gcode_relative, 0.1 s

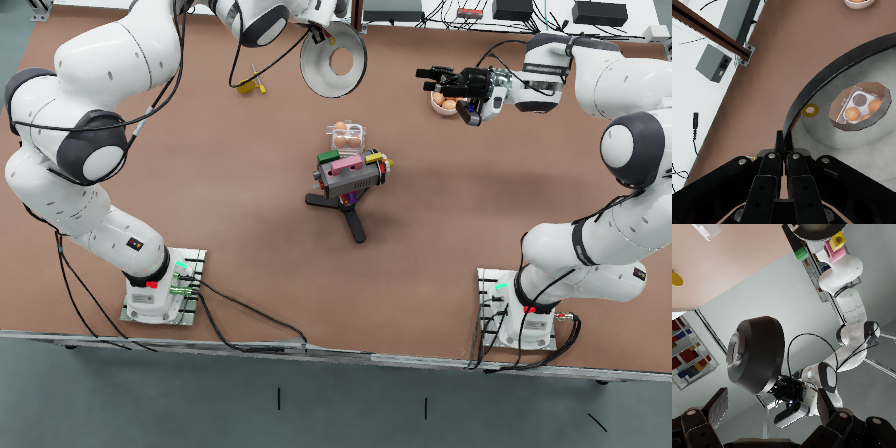R 451 -165 376, -7 99 11, -85 -11 51, 88. L 556 100 423, 48 -19 -86, -82 -44 -36, 4. Camera -302 10 1276, 36 1 -93, 6 -100 1

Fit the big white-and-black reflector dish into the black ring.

T1 G91 G1 X0.0 Y0.0 Z0.0 A0.0 B0.0 C0.0 S88.4
T2 G91 G1 X1.2 Y10.0 Z1.7 A2.3 B-0.4 C2.2 S0.0
